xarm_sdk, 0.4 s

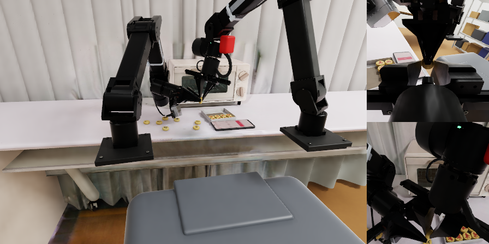R 272 -7 119, -12 27 -96, 52 84 17, 8. L 276 2 111, -52 -83 -17, -84 48 24, 25. Camera -470 174 352, 91 -14 -40, -15 -99 0
right.set_servo_cartesian([272.0, -6.6, 118.8, 169.9, -13.9, 150.6])
right.set_gripper_position(84)
left.set_servo_cartesian([276.3, 2.0, 110.6, 125.9, -72.8, -66.8])
left.set_gripper_position(252)

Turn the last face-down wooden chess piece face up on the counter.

right.set_servo_cartesian([272.3, -6.1, 117.6, 167.5, -11.6, 161.6])
right.set_gripper_position(38)
left.set_servo_cartesian([276.4, 1.7, 111.2, 125.8, -72.8, -66.6])
left.set_gripper_position(443)
